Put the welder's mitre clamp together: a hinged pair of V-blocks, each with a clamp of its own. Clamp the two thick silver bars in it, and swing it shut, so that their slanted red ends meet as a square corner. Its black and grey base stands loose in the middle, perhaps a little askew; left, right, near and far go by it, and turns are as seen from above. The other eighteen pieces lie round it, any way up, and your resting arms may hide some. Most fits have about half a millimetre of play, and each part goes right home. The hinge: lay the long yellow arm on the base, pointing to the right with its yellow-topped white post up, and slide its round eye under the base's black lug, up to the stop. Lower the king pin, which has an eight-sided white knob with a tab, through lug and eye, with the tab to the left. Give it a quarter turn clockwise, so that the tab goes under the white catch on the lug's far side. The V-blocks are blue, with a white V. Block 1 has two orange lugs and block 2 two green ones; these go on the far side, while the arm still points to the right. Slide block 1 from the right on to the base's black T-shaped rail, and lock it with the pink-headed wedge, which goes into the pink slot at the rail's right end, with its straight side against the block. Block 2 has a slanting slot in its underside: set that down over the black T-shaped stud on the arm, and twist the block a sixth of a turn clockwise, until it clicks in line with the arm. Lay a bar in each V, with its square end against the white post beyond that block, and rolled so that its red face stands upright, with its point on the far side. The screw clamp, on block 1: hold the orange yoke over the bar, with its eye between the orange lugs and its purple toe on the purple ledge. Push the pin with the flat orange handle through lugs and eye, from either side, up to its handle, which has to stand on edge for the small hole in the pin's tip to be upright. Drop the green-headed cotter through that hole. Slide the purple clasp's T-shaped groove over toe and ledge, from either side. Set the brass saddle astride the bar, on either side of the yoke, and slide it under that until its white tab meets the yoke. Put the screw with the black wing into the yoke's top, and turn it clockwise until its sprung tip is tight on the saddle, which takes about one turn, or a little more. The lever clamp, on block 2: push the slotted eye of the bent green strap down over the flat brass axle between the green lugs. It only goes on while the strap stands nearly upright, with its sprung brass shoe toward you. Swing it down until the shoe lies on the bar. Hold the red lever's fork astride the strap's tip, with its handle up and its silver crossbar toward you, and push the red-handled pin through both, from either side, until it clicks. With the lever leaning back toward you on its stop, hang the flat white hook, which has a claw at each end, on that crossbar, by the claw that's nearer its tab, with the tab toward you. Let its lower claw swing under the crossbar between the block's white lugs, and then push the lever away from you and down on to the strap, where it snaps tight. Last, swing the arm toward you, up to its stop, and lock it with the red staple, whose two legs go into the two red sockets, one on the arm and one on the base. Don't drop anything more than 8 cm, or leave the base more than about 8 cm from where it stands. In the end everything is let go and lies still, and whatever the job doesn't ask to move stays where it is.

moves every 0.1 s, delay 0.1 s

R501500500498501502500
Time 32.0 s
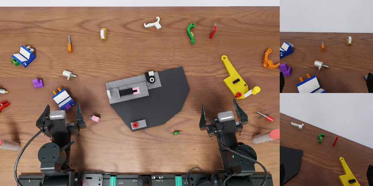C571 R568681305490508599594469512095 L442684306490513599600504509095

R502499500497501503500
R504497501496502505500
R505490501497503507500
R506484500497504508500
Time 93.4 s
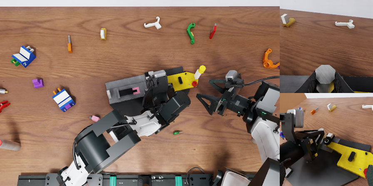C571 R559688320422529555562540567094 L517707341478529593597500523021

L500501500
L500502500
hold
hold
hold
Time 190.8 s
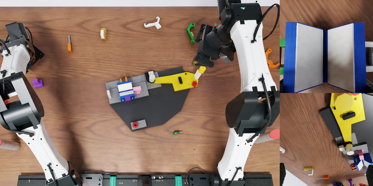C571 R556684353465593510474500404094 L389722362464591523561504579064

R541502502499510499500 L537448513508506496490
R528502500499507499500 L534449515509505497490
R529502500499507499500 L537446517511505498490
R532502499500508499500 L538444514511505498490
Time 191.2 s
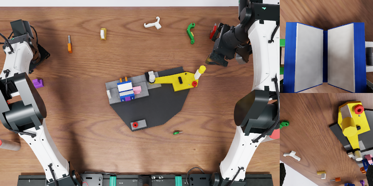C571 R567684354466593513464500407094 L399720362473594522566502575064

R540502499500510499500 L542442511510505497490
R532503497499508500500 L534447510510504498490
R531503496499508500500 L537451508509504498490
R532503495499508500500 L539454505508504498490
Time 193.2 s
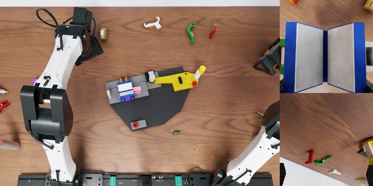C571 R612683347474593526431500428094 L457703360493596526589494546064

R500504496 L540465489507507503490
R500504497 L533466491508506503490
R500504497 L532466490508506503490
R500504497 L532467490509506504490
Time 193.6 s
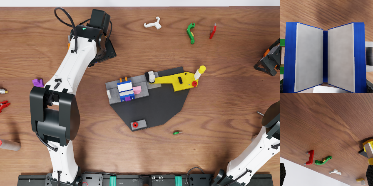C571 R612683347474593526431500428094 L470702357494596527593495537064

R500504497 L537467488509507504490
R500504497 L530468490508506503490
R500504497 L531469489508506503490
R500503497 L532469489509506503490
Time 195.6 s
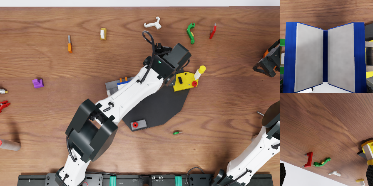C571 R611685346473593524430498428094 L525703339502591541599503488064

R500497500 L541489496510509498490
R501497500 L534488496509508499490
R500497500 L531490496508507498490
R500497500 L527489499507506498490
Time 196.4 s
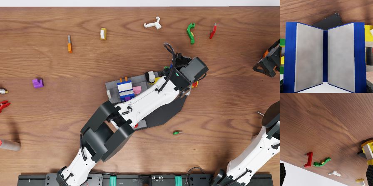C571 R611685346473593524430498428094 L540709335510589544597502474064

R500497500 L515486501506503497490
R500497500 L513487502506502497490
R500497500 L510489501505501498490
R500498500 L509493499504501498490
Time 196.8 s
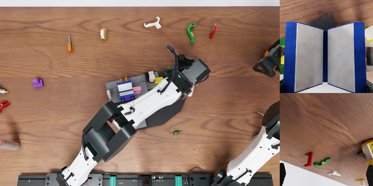C571 R611685346473593524430498428094 L542710335512589545596501472064

R500498500 L509495499504501498490
R500498500 L508494498504501499490
L505494496503501500490
L504493495503501500490
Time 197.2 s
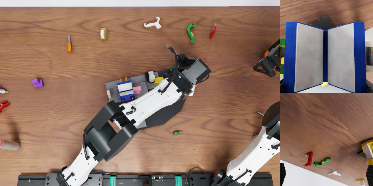C571 R611685346473593525430499428094 L544711336513588546596500472064

L504492496503501500490
L504491496503501500490
L504491496503501500490
L504491496503501500490
L504491496503501500490
L504491496503501500490
L503491497503501500490
L500491499503500500490
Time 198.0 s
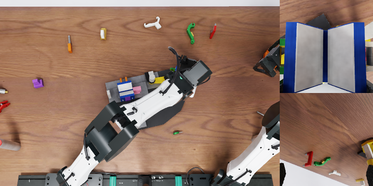C571 R611684346473593525430499428094 L545712334513588545595501470064

L498491502503499499490
L498490504503499499490
L498489503503499499490
L498488504503499499490
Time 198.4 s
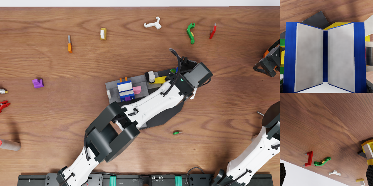C571 R611684346473593525430499428094 L545713334513588545595501470064

L498488504503499499490
L499492502502499499490
L499495501501500500490
L499499500
L499502499499500500490
L499504499
L500504500
L500500501501500500490
L499495502
L499491502502500499490
L499487503503499498490
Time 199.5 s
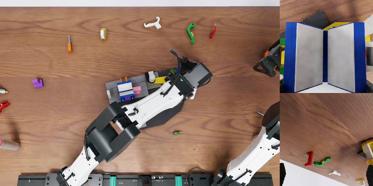C571 R611684346473593525430499428094 L545713334513588545595501469064

L499487503503499498490
L499487503503499498490
L499486503503499498490
L499486503503499498490
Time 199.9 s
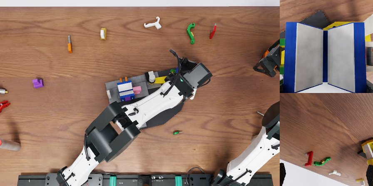C571 R611684346473593525430499428094 L545713334513588545595501469064

L499486503503499498490
L499485503503499498490
L499485503503499498490
L499485503503499498490
L499485503503499498490
L499485503503499498490
L499486504504499498490
L499487505504499497490
L499488505505499497490
L499488505505499496490
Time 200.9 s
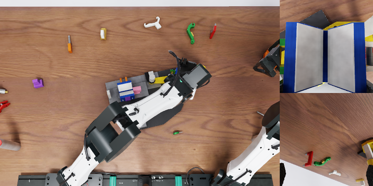C571 R611684346473593525430499428094 L545715334514587547595501470064

L499486504504499497490
L499484504503499498490
L499482504503499498490
L500482504503499498490
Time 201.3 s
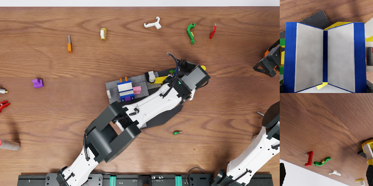C571 R611684346473593525430499428094 L545716334514586548595501470064

L500483503503499498490
L500482503503499497490
L500482503503499497490
L500483503502499497490
L500483503502499497490
L501483503502499497490
L501484504502499497490
L502485504502499497490
L502486504502500497490
L503486504502499497490
L502486504502499497490
L503486504502499497490
L502486504502500497490
L503486504502500497490
L502486504502499497490
L502486504502499497490
L502487504502499497490
L502487504502499497490
L502488504502500497490
L503489504502500497490
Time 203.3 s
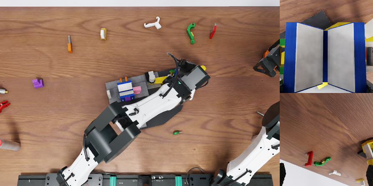C571 R611684346473593525430499428094 L545715335514586548595501470064

L502491503502499497490
L501493502
L500494502
L500495502
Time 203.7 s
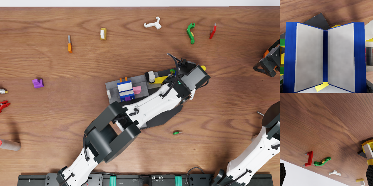C571 R611684346473593525430499428094 L545715335515586549595500470064

L501494502
L501494502
L501493502
L501494502
L501494502
L501494502
L501494502
L501494501
L500494501
L500494501
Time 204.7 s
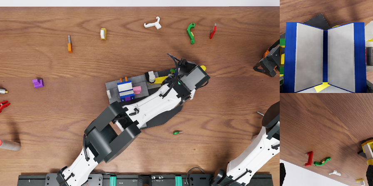C571 R611684346473593525430499428094 L545715335516585550595500470064

L500494501
L500494501
L500494501
L500494501
L500494501
L500494501
L500494500
L500495500
L500496500
hold
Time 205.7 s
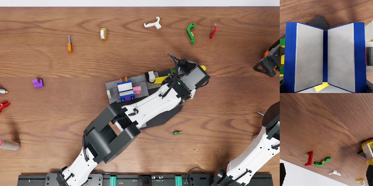C571 R611684346473593525430499428094 L545714335516585550596499470064

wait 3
L499500499499500501490
L499501499
L499501499498501501490
hold
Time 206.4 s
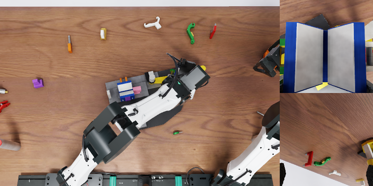C571 R611684346473593525430499428094 L545715335515585550596500471064

L501500499
L502500499499501501490
L502500499
L503499500
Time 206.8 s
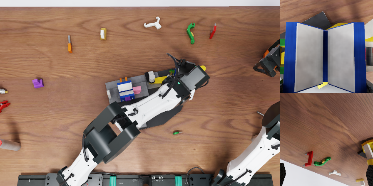C571 R611684346473593525430499428094 L544715334514586548596501471064

L504498502
L504498502
L504498502
L504498502
L504498502
L504498502
L504498503
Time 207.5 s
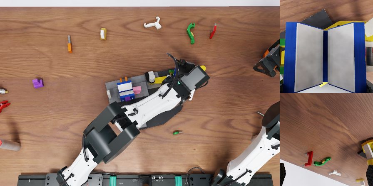C571 R611684346473593525430499428094 L544715334514586548596501471064

L503500502
L502502501
L501503500
L501503501
L501502500
L501501500
L501502500
L501503501
L502504501
L502504500
L502505500
L502506501
L502506501
L502507501
L501507501
L501507501
L502507500
L502507500
L501507501
L501507501
L502507500
L502507500
L502505501
L502504501
L502504501
L503504501
L502504501
L502504501
L502504501
L502504501
L502504501
L502504501
L502504501
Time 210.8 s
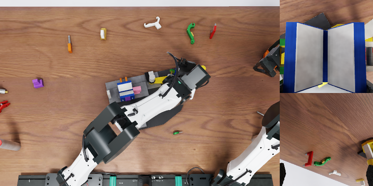C571 R611684346473593525430499428094 L545714335515586549596500471064

L501505500
L501506500
L500507500
L500507499
L499508499
L499508499
L499508499
L499508499
L499508499
L499508499
L499508499
L499507499
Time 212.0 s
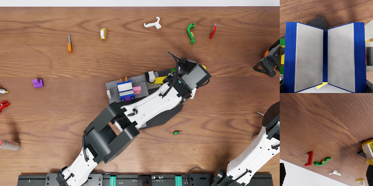C571 R611684346473593525430499428094 L545713335515586549596500470064

L499506499
L499506499
L499506499
L499506499
L499506499
L499506499
L499506499
L499505500
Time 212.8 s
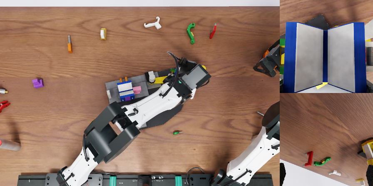C571 R611684346473593525430499428094 L545714335515586549596500470064

L500503500
hold
hold
hold
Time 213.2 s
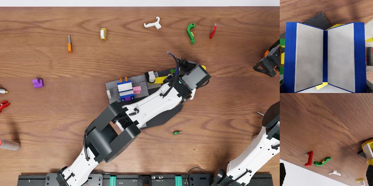C571 R611684346473593525430499428094 L545715335515586548596500470064

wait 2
L500501500
L500502500
L500502499
L499503499
L499504499
L498505499
L498505498
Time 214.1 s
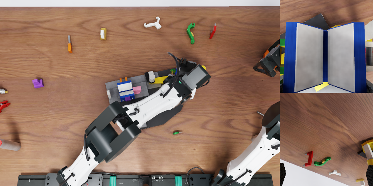C571 R611684346473593525430499428094 L546715335515586549596500470064

L498505498
L497506497
L497506497
L497506497
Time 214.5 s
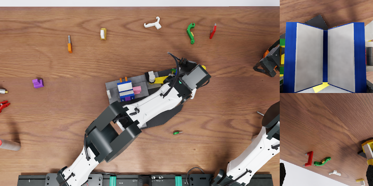C571 R611684346473593525430499428094 L546715335516586549596499470064

L496506497
L496506497
L496506497
L496506497
L496506497
L496506497
L496502497
L497496497
L497496498
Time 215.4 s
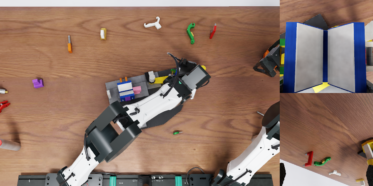C571 R611684346473593525430499428094 L546715335516586549595500470064

L497496498
L498496498
L497496498
L497496498
L497496498
L497496498
L497496498
L498496498
L498495498
L499495499
L499496499
L499496499
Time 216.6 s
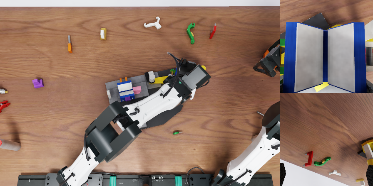C571 R611684346473593525430499428094 L545715335515586549596500470064

L499496499
L500496499
L501495500
L502495501
L502495501
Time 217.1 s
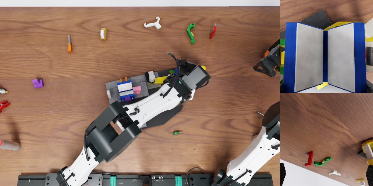C571 R611684346473593525430499428094 L545716334514587548595501470064

L501499500500500499490
L500504499499500500490
L499509497
L498512497498501500490
L498513496
L497515495497501501490
L497516495497500502490
L497517496497500502490
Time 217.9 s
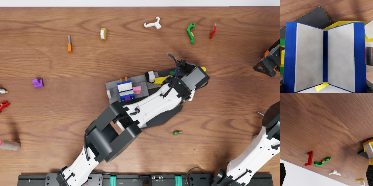C571 R611684346473593525430499428094 L545717334514587547595501469064

L496518496497500502490
L496519496497500502490
L496520496497500502490
L496520496497500502490
L497519496497500502490
L497519496497500502490
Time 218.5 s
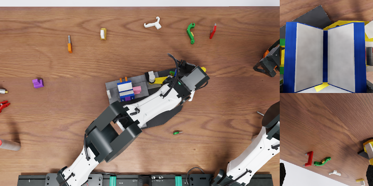C571 R611684346473593525430499428094 L545718333514588546595501469064

L497519496497499502490
L496519496497499502490
L496519496497499502490
L496518497497499502490
L496518497497499502490
L496518497
L497518496
L497518496
L497518497
L496518497
L496517497
L497517497
L497517497
L497517497
L497517497
L497517497
L497517497
L497517497
L497516497
L496516497
L496516497
L497516496
L498512497499500501490
L499508499
L499504500500500500490
L501500501500500499490
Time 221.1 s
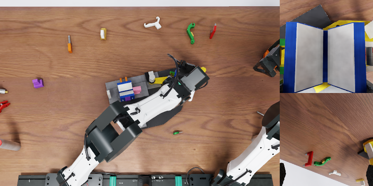C571 R611684346473593525430499428094 L545718334515587547595501469064

L502496501501500499490
L503492502502500498490
L503487502
L502483503
L501482504
L500481505502499499490
L501481504
L504481504503499498490
L504481505503499498490
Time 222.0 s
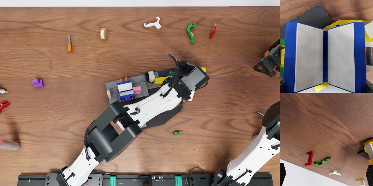C571 R611684346473593525430499428094 L545718333514588546595501469064

L503481505503499498490
L503481506504499497490
L503482506504499497490
L502482505503499498490
L502482505503499498490
L504484505503500498490
L506486505503500497490
L506481505503500497490
L505476505503500497490
L504478505503500498490
L503481505504499498490
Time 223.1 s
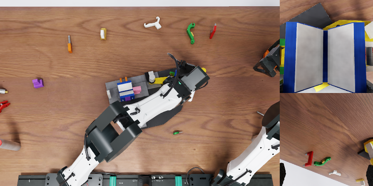C571 R611684346473593525430499428094 L545718333514588545595501468064

L503482505504499498490
L502482505504499498490
L502482506504499498490
L501482506504499498490
L502483505504499498490
L502483505504499498490
L502483505504499498490
L501482505504499498490
L501483505504499498490
L501487504503499499490
L501490502502500499490
L501492502
L501487502
L501482502
L501483504
L501483506504499498490
L503483506504499498490
L501483504504499498490
L501483505504499498490
L501484505503499498490
L501484505503499498490
L501483504504499498490
L502483504504499498490
L501484504503499498490
L501484505503499498490
L501488503
L502491501502500499490
L501493501
L501488501
L500483502
L500483504
L501483506504499498490
L502483506504499498490
L501484505504499498490
L501484505504499498490
L501484504503499498490
L501484504503499499490
L501484504504499498490
L501484505504499498490
L500484505503499499490
L501488503
L501491501502500499490
L501493501
L500488502
L500483502
L500483504
L501483506504499498490
L502483506504499498490
L501484504504499498490
L501484505504499498490
L501484505503499498490
L501484505503499498490
L501484504504499498490
L502484504504499498490
L501484504503499498490
L501484505503499498490
L501488503502500499490
L502491501
L502492501
L501487501
L500483502
L500483504
L501484506504499498490
L502483506504499498490
L501484505504499498490
L501484505504499498490
L501484504503499498490
L501484504503499498490
L501484504504499498490
L501484504504499498490
L501484504503499499490
L501488503502500499490
L501491502
L501492501
L501487501
L500483502
L500483504
L500484505504500498490
L502483505504500498490
L501484504503500498490
L501484504504500498490
L501484504504500498490
L501484503503500498490
L501484504503500499490
L501484504503500498490
L502484504504500498490
L501488502503500498490
L500492501503501499490
L499496501503501499490
L499499500
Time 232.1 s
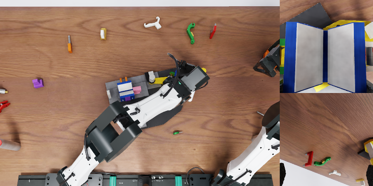C571 R611684346473593525430499428094 L545718333515588546595501468064

L498503498501502500490
L497506497
L496505498500508500490
L495505498499515501490
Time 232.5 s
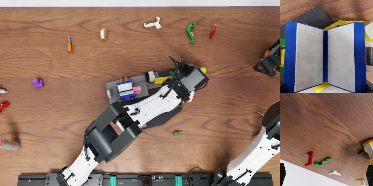C571 R611684346473593525430499428094 L545718333516586548595501468064

L495505498499520501490
L494505499498523502490
L494505500498524502490
L494504500499525502490
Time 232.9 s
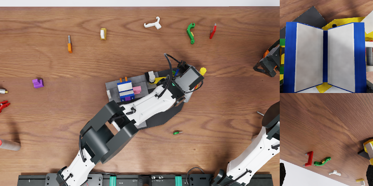C571 R611684346473593525430499428094 L544718334524586545588501452064

L494504501499525502490
L494504501500525502490
L494504501500525502490
L493504502500526501490
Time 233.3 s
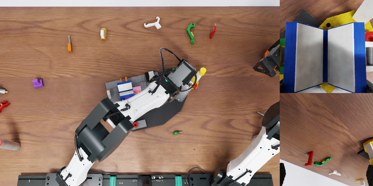C571 R611684346473593525430499428094 L543718334531587539578501437064

L493504503501526501490
L493504503501525501490
L494504504501524502490
L494503505501524502490
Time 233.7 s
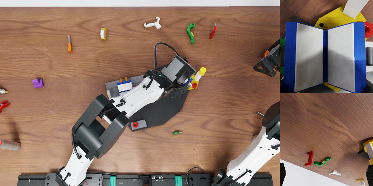C571 R611684346473593525430499428094 L542718335539587531560501420064

L495503506501524501490
L495503507501524501490
L495503507501523502490
L495502508502523502490
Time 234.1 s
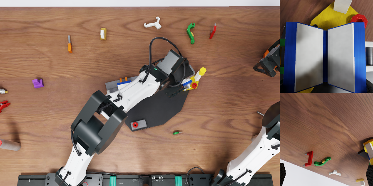C571 R611684346473593525430499428094 L541718336544587521541501409064

L495503509502523501490
L494503510503524501490
L495503508503518501490
L495502507503512501490
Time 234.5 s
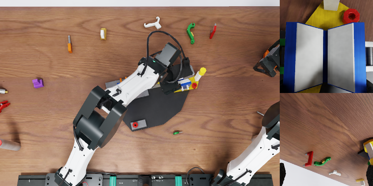C571 R611684346473593525430499428094 L541718337548587512523501403064

L495503506503507501490
L496503506502504501490
L496503506502503501490
L496503506502503501490
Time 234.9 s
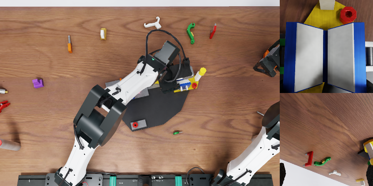C571 R611684346473593525430499428094 L541718337548587511520502402064

L496503506502503501490
L496503506502503501490
L496503506502503501490
L496503506502503501490
L496503506
L496503505
L496503505
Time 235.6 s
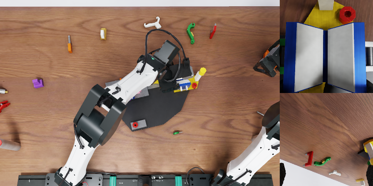C571 R611684346473593525430499428094 L541718338549587510517502402064

L496503505
L496502505
L496502505
L496502505
L496503505
L496502505
L496502505
L496502505
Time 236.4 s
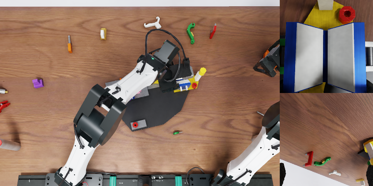C571 R611684346473593525430499428094 L541718338549587510517502401064

L496502505
L496502505
L496502504
L496502504
L498502502500500501490
L499501500
L499501500500500500516
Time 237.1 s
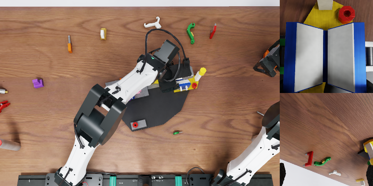C571 R611684346473593525430499428094 L541718338549587509516502401064

L499501500500500500516
L499501500500500500514
L505499495498499498500
L506498494497499497500
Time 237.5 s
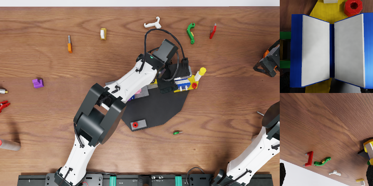C571 R611684346473593525430499428094 L539719339547588511515505401079

L506498494497498497500
R500500498500498499500 L503492493497498497500
R500501497500496498500 L500486492497498497500
R500501495500493496500 L494476491496498497500
R500502493499491495500 L489465489496498496500
